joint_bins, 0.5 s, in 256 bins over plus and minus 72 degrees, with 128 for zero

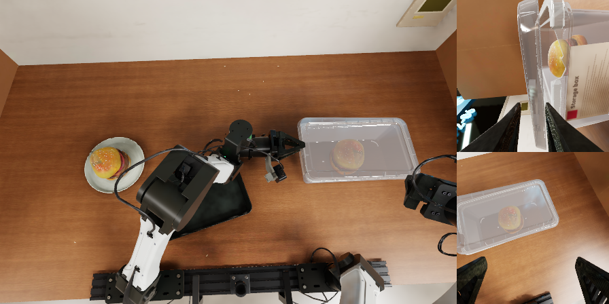R joints -54 52 71 -74 -21 -28, 169 -377 293, 61 -22 -76, -34 -94 0, 92. L joints -38 133 67 62 53 99, 337 -181 124, -1 -100 -3, 9 3 -100, 27. Camera 67 26 789, 37 -1 -93, -5 -100 -1

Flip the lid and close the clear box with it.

128 128 128 128 128 128 255 136 118 117 128 135 129 190
